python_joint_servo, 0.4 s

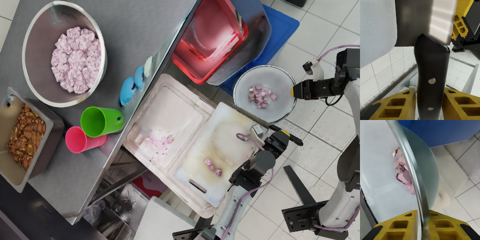R joints -27 144 103 -59 -44 -14, 432 -319 -18, 21 68 -70, -20 -67 -71, 7. L joints -53 126 66 27 9 -96, 303 -227 31, 36 -76 -54, 42 -38 82, 23. Camera 422 -157 869, 7 31 -95, -34 -88 -32
right.servo_j([-0.465, 2.513, 1.802, -1.024, -0.776, -0.244])
right.gripper.move(0.007)
left.servo_j([-0.933, 2.205, 1.148, 0.476, 0.165, -1.684])
left.gripper.move(0.023)

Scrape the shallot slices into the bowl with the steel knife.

right.servo_j([-0.523, 2.602, 1.980, -1.153, -0.787, -0.291])
right.gripper.move(0.000)
left.servo_j([-0.921, 2.014, 1.124, 0.411, 0.166, -1.640])
left.gripper.move(0.000)
